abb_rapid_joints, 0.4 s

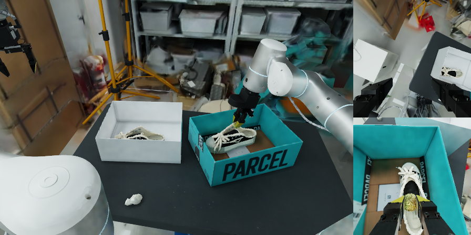R joints -72 43 -4 65 -92 -2 1, 913 -113 145, -8 20 -98, 92 40 0, 20. L joints 91 85 -39 61 108 -35 -89, 714 721 425, 1 -3 -100, 46 -89 3, 84. Camera 64 5 830, 77 15 -63, 19 -98 0
T_ROB_R: MoveAbsJ [-72.4,42.6,-4.3,65.3,-92.4,-2.0,1.5], vmax, fine, tool0;
T_ROB_R: g_MoveTo 20.5;
T_ROB_L: MoveAbsJ [90.6,84.5,-39.1,61.5,107.9,-34.7,-88.8], vmax, fine, tool0;
T_ROB_L: g_MoveTo 84.4;

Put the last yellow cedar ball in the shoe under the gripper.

T_ROB_R: MoveAbsJ [-67.1,39.0,-6.5,46.1,-86.3,-6.3,-16.7], vmax, fine, tool0;
T_ROB_R: g_MoveTo 13.3;
